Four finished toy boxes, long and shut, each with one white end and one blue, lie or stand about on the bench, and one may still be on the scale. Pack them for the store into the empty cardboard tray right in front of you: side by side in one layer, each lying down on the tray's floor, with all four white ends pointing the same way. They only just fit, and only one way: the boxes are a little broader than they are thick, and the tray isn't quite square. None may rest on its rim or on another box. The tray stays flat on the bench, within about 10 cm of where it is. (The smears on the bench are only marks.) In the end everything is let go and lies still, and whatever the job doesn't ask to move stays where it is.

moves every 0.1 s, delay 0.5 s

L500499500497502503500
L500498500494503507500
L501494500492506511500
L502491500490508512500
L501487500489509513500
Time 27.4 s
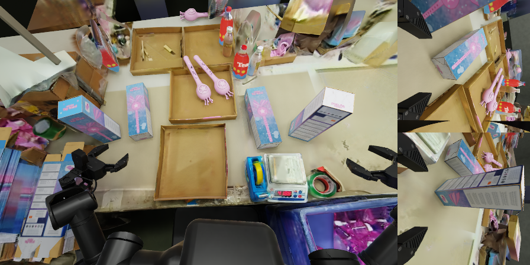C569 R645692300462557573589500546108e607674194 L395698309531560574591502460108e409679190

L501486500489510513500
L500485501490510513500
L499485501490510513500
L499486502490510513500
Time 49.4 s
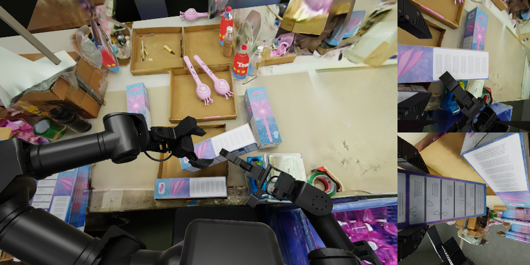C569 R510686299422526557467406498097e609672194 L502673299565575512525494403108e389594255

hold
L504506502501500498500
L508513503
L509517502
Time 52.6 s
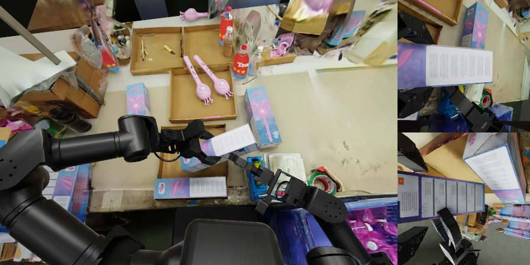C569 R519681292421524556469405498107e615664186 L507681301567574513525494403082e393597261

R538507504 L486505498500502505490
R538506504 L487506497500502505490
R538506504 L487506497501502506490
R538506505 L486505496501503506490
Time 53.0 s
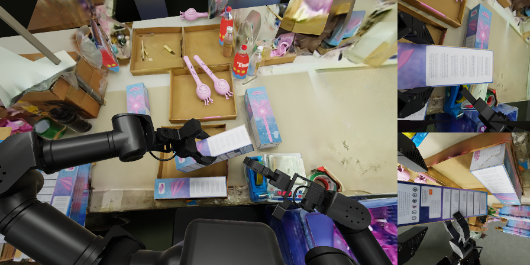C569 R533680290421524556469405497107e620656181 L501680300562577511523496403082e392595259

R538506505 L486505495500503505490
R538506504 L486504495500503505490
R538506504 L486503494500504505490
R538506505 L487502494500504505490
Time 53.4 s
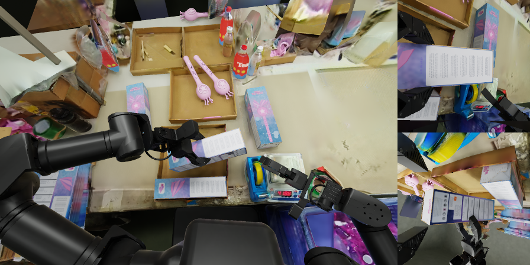C569 R548682291421524556469405498107e623651181 L495683300556582510521498402082e391594257

R537505505 L486502493500504505490
R537504505 L486501492500505504490
R537504505 L486500492500505504490
R538504506 L486500492500505504490
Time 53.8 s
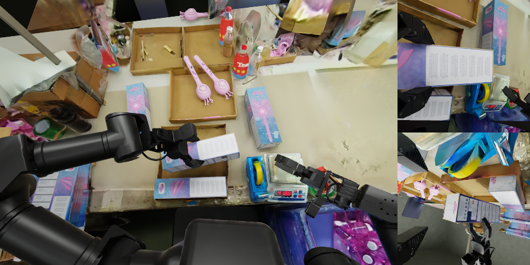C569 R562683292421524556469405498107e626648183 L489685297550586508516500401082e391592256

R538503506 L489503492500505504490
R537503506 L490507492499504504490
R534503505 L493511494499503503490
R528503504 L497511497
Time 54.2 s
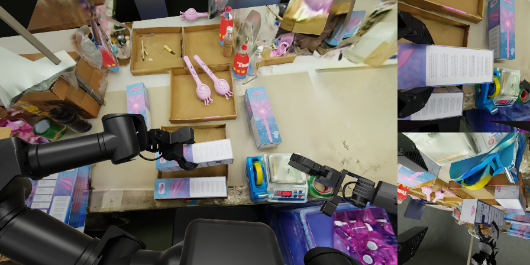C569 R577685293421525556469405498107e629645187 L483686295544590504509500400082e390591254

R522504502 L499510497500501501490
R513503501 L500506498
R511503501 L500505498
R511502501 L501505498500501501490
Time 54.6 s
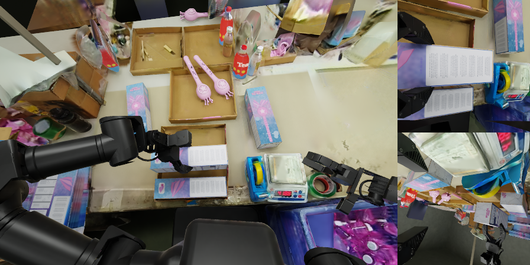C569 R591685295421525556469405498107e632641192 L478689292540592502504500400082e389591253

R511503501 L501505498
R509503501 L501504498
R508502501 L500503499
R507501501 L500503499
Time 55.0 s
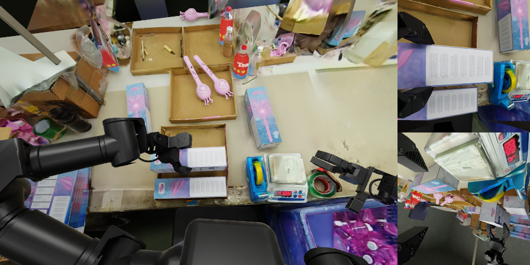C569 R597686296421525556469405498107e633639195 L478691292539592502503500400082e390591254

R507502501 L500503499
R507502501 L501502500
R507502501 L501502500
R505502501
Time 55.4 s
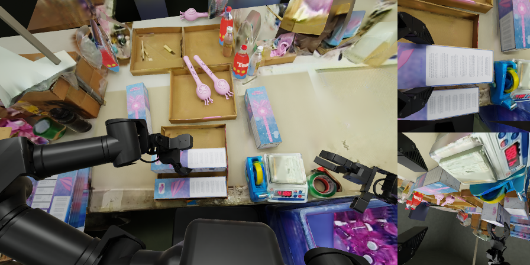C569 R601686296421525556469405498107e634637197 L478693292538593502503501400082e390592255

R502502501
hold
hold
hold
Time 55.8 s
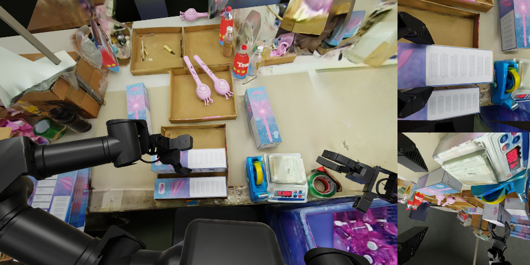C569 R604687296421525556469405498107e635636199 L478694291538593501503500400082e390592255

hold
L500504501500501502490
L499507501500501503490
L500512501500501503490
L501515501
L504510499
L505504499
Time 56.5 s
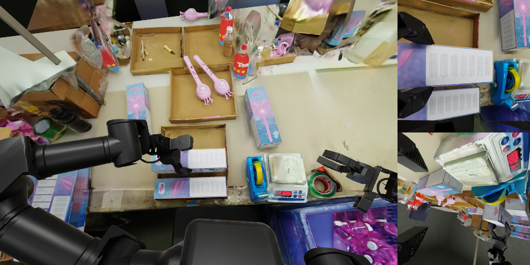C569 R604687297421525556469405498107e635636199 L478695292537593501502500400082e391592256

L507501500
L507500501
L504503499500500499490
L501505499500500498490
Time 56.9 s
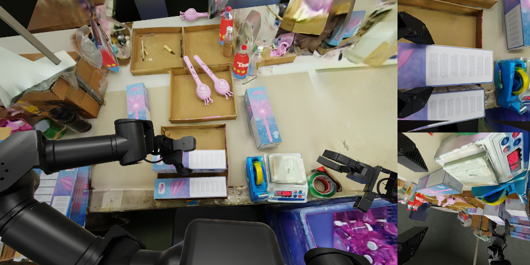C569 R604687297421525556468405498107e635636199 L478700292534594501501501400082e394592260

L499507498499499497490
L498508498
L498512498500500498490
L498514499500500498490
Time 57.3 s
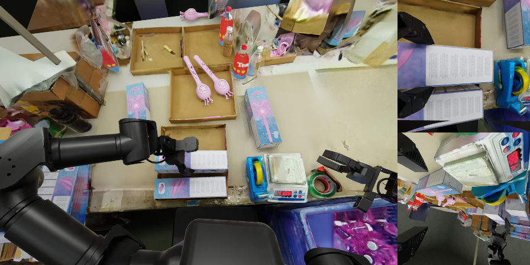C569 R604687297421525556468405498107e635636199 L480701292535594501501501400082e395593261

L498511498
L499508499499499499490
L499507500
L498508500500500499490
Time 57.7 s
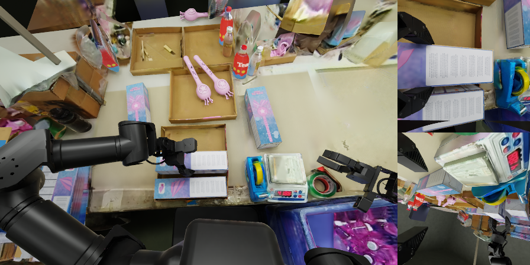C569 R604687297421525556468405498107e635636199 L480704292538593501501501400082e394596261

L499507500
L499505499
L500505499
L500505500
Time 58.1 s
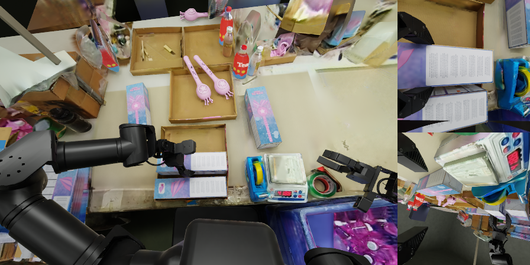C569 R604687297421525556468405498107e635636199 L479709291539592501502500400082e393599261

L500505500e498506500
L499504499
L499502499
L499502499
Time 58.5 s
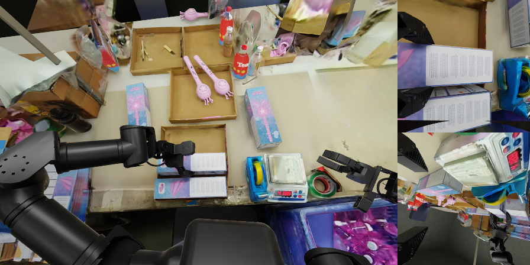C569 R604687297421525556468405498107e635636199 L479711291540592501502500400082e393600262

L499502499
L499502499
hold
L499501499500499499514
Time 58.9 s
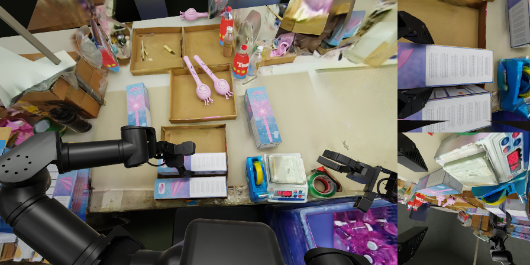C569 R604687297421525556468405498107e635636199 L480712292540592501501500400083e392602262

L499501499500499499509
L499501499500500500507
hold
hold
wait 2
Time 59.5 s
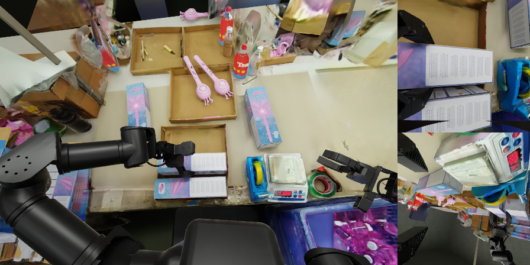C569 R604687297421525556468405498107e635636199 L479712292541591502502501400090e392602262

L500493500
L500487500
L501479502
L501474502
L498475507501493499500
L494479511502486498500
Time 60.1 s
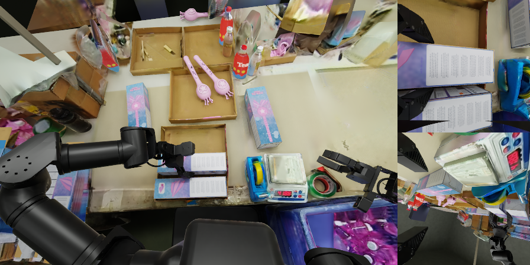C569 R604687297421525556468405498107e635636199 L479712291540592501502500400092e392601261

L486487518503483498515
L482492523502483498515
L479497525501484498512
L476500527501484498506
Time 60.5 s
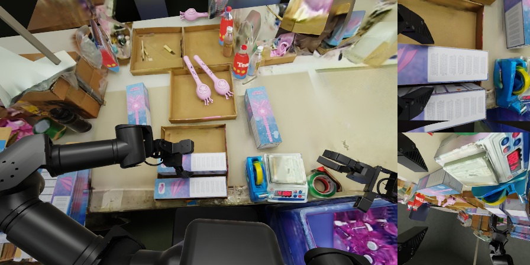C569 R604687297421525556468405498107e635636199 L478703292540591502506500400092e389599257

L475502527500484498500
L475502527500484498500
L475502526501484499500
L474502525501484499500
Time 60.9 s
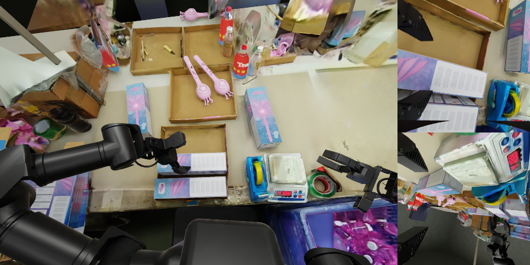C569 R604687297421525556468405498107e635636199 L473700298541590513527502404104e384600251

L474502525500484498500
L473503524500484498500
L473503523501484499500
L473502523501484499500
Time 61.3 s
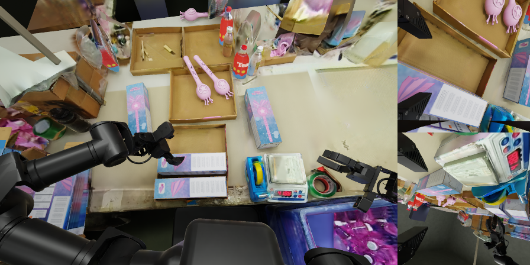C569 R604687297421525556468405498107e635636199 L462701311539589524551502414108e381604246

L473502523502484498500
L472502523502484498500
L472502521502485498500
L471501521503485499500
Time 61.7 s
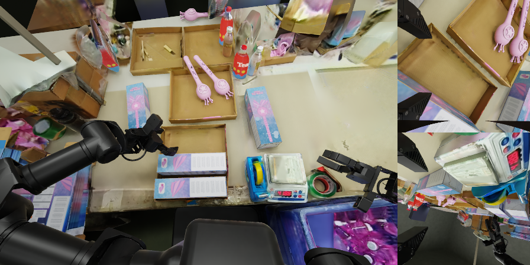C569 R604687297421525556468405498107e635636199 L451701320534588534569501428108e379607243

L471501520503484499500
L471501520504485499500
L470502519504485499500
L470502518503484499500
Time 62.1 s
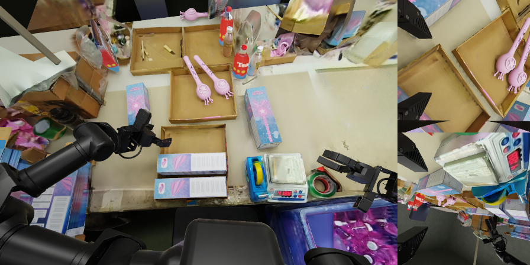C569 R604687297421525556468405498107e635636199 L441702330527586543583501445108e377610241

L470502518503485499500
L469501518504485499500
L468501517504484499500
L470501515504485499500
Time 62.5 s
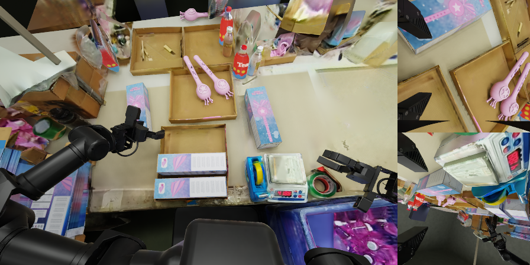C569 R604687297421525556468405498107e635636199 L429702338517583553594503465108e376612238

L481501509502491500500
L484502508501492500500
L483501511502490499500
L484502511503491499500
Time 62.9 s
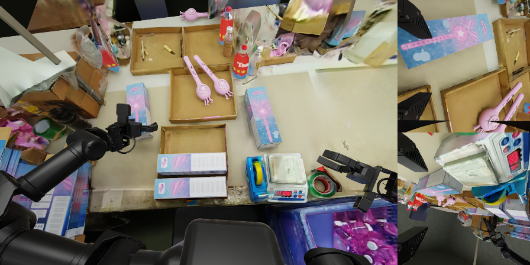C569 R604687297421525556468405498107e635636199 L416703346506580560599503487108e376614238

L488502508502494500500
L491503506501494500500
L492502507501493499500
L494503506501494499500
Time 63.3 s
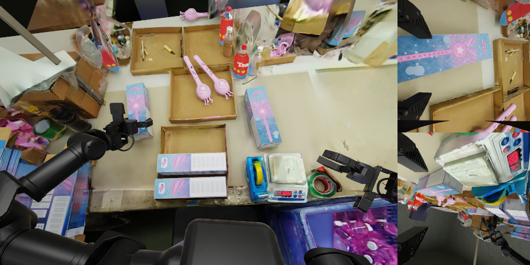C569 R604687297421525556468405498107e635636199 L409703350497578562600502501108e376615238

L495502505501495500500
L496502504501496500500
L496502505501496500500
L495502505501496500500
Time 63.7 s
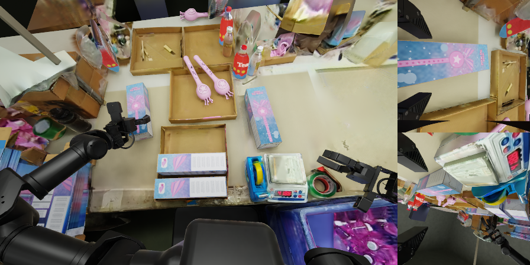C569 R604687297421525556468405498107e635636199 L405704352492577564599501511108e377615240

L496501504501496499500
L497501502
L499500502
L499499502
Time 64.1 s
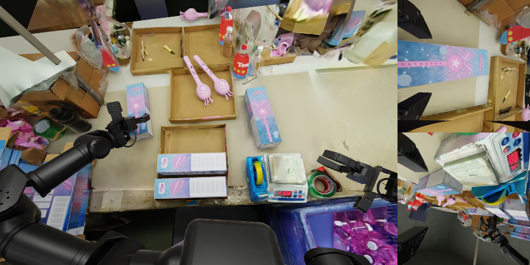C569 R604687297421525556468405498107e635636199 L403705354488576564598501517108e377615242

L499499501
hold
hold
hold
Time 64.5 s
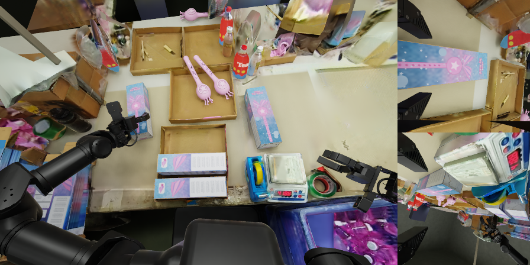C569 R604687297421525556468405498107e635636199 L402706355487576564598500520108e378616244

R498499500497501503500 L498506506
R496499501493502505500 L496513512
R487499503488502508500 L496518515
R479498505486502510500 L495520515
R473498506486501510500 L496518513
R469498506487501510500 L496516511
R467498506488501510500 L497512509
R466498505489500510500 L497510507
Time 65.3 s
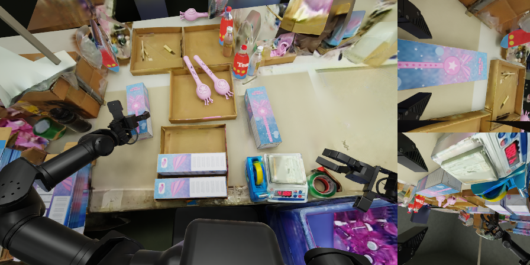C569 R603686297421525556474404506107e635635201 L402709359487575564598499521108e380616247

R466498505489500509500 L498505504500500501460
R466498506489500509500 L500501501500500501460
R465497505489500510500e498505507 L501500501500500500461
R465495507490500510500 L500501500499501500470
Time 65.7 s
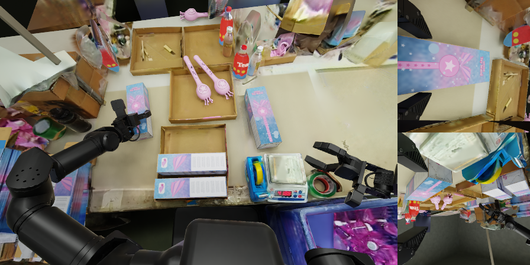C569 R590684302419522554492404527107e636632207 L400716364487575564598500521108e384617254

R465493507490500510500 L500501499499501500470
R465492508490501510500 L501501499500500500470
R464493507491501510500 L501495499
R464493506490500511500 L501489499
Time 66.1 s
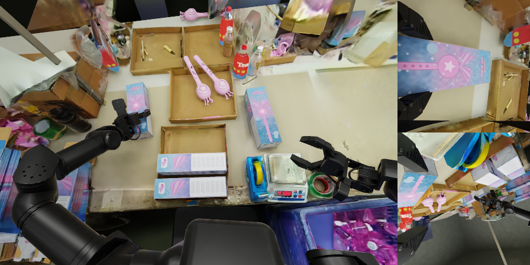C569 R578683304417520552503409540107e637630210 L400717366486575565598500521096e386618256

R464492506490500511500 L501479500502501499490
R465491507491501510500 L501470503504500498490
R464491506490501510500 L507465501507500494490
R464491506489500510500 L515463498509500491490
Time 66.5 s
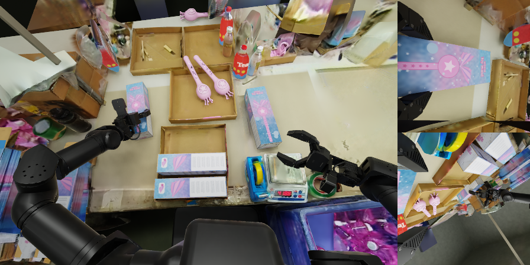C569 R563681309415516551518418555107e635635211 L400717365486575564598500521095e385618255

R464490506489500509500 L520469494510499490490
R465489507489501508500 L523472494510500490490
R464489506489501508500e492516500 L524477491509500490490
R464489505488501508500e491518501 L524477491509500490490
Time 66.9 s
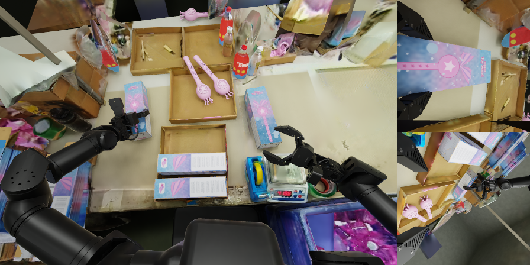C569 R550679312415511551530431566107e633641212 L401710363489574566598496520096e382616250

R465487506488501508500 L524478491509500490490
R466486507488501506500 L524479490509500490490
R465486506487501506500 L524480489509500490490
R464485505487500506500 L524480489509500490490
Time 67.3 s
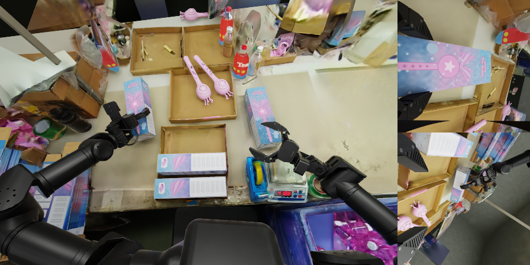C569 R536676316414511550538448576107e631646213 L409701358498567574596480520096e377618240

R465485506487500505500 L523482488508500492490
R465485507487501505500 L523482487508500493490
R465484507487501505500e480520520 L522481487508500494490
R465484506487501505500e477521522 L522482486507500495490
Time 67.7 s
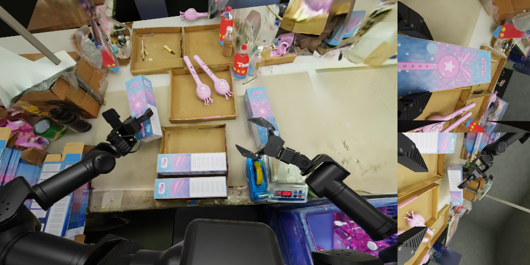C569 R523673319415513551545469584107e627652216 L418694354507558581592465518096e374621233

R466481508487501506500 L522482487507500496490
R466481508487501506500 L523482487507501497490
R466482508487501505500 L523482486507501499490
R467484508487501505500 L524482486508501499490
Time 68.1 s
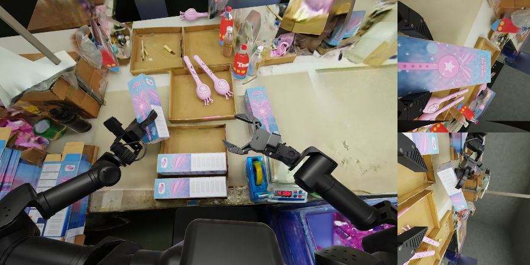C569 R509670322415519548547491588107e621658223 L427687348511548587588454514096e373623230

R467484508487501505500 L524482486508501499490
R467485508487501505500 L523483486507501499490
R467485509486501505500e457509527 L523482486507501499490
R468487508486502505500e457508524 L522483487507501499490
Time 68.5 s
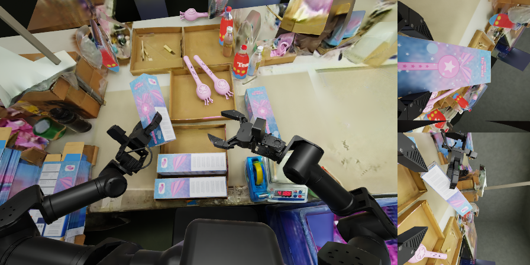C569 R496665325414523546549513586107e610665234 L435681342512539591586450510096e374624230

R480488507492502504500 L515489492504501499490
R484491506493501503500 L512491493503501499490
R484494506491501503500 L513487493505501499490
R483492505492501504500 L515487493505501498490
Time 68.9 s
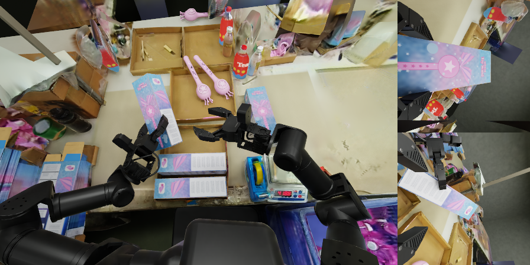C569 R482661327413527542549534580107e598668245 L444675336513530595586449505095e375625235

R488494505494502503500 L510490495504501499490
R490496504494501503500 L509489496505501499490
R491497504494501503500 L507489497505500498490
R493498504495502503500 L507491498505501498490
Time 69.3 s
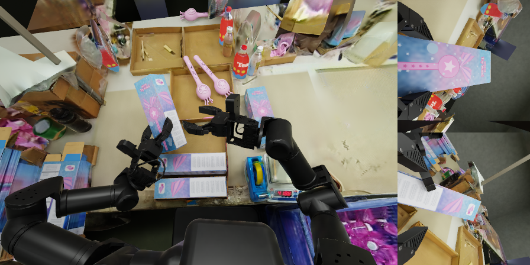C569 R474658329413528540549547573107e586670251 L449671332513525596586448501095e377626239

R494498503496501503500e502495505 L506492499504501498490
R495498503496501502500e505493506 L505492499504500499490
R496502503496501500500 L505491499505501499490
R494499502496501502500 L506491499504501498490
